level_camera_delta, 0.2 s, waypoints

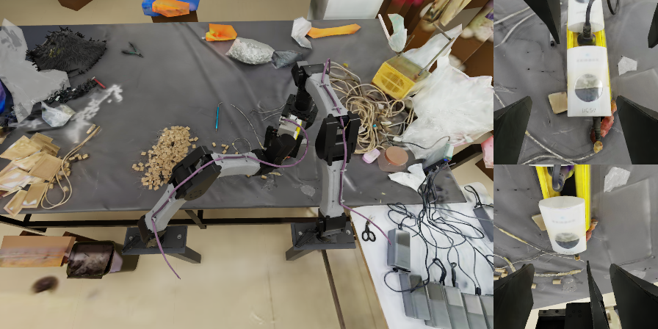R 195 768 575, 4 100 6, 91 -1 -41, 76. L 149 807 530, 33 34 88, 93 1 -36, 87. Camera 897, -1 89 46, 100 1 0

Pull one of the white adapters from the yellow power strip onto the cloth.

R489517502494495504499 L509507497500498500500
